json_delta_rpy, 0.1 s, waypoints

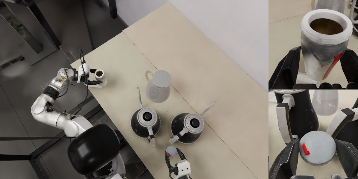R 251 -164 144, 30 89 -34, 94 -33 -4, 50. L 188 327 146, 81 -43 -40, -47 -88 1, 50. Camera 102 -88 996, 21 29 -94, 81 -59 0

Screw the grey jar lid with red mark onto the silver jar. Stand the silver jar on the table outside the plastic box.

{"right": {"position": {"x": 4.5, "y": 39.6, "z": 38.6}, "rotation": {"roll": 3.3, "pitch": -3.1, "yaw": 10.2}, "grip": 0.10}, "left": {"position": {"x": 9.7, "y": -36.9, "z": 2.9}, "rotation": {"roll": -0.3, "pitch": -0.3, "yaw": -10.1}, "grip": 0.09}}
